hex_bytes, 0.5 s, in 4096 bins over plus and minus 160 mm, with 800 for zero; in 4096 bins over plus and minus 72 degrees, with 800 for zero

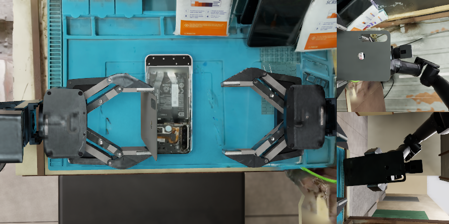R 97 569 -14, -100 0 -2, -2 0 100, 81. L 1 549 -15, 99 12 1, -1 10 -99, 70. Camera 714, 5 100 -1, 100 -5 0

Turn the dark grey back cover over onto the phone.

8068087998048057FE3C46FC7AC7DA72A597A89686
